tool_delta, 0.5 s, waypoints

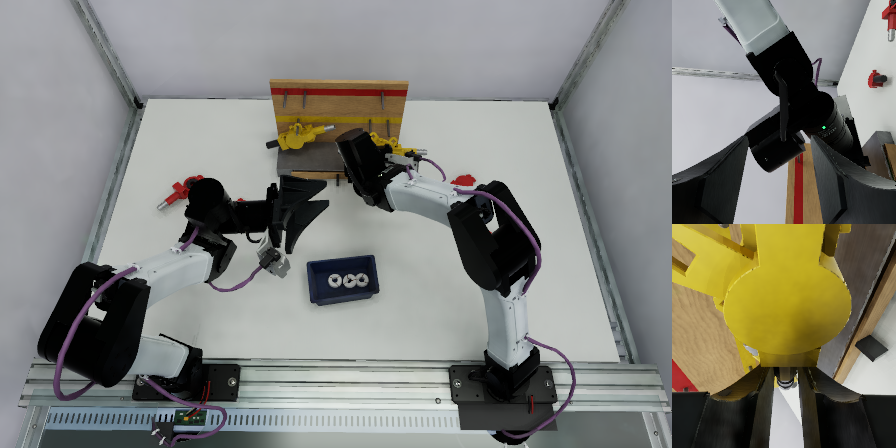R 38 826 663, 6 53 85, 2 85 -53, 17. L -27 684 445, 100 -6 2, 6 100 -6, 54. Camera 938, 0 87 50, 100 0 0

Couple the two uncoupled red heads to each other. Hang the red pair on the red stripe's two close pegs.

R495499504501497498483 L500500500500500500500
